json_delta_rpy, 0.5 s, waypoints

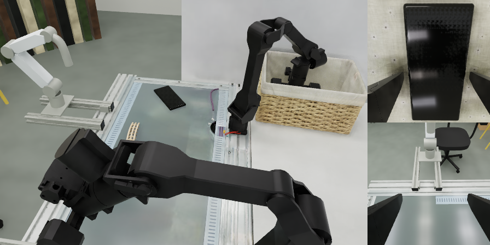R -354 -302 275, -77 0 -64, 1 100 0, 86. L 206 479 22, 0 5 -100, 100 -8 -1, 86. Camera -80 -596 774, -11 76 -65, 99 14 1

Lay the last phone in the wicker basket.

{"left": {"position": {"x": -13.0, "y": -0.6, "z": 181.8}, "rotation": {"roll": 4.7, "pitch": -5.3, "yaw": -0.1}}}
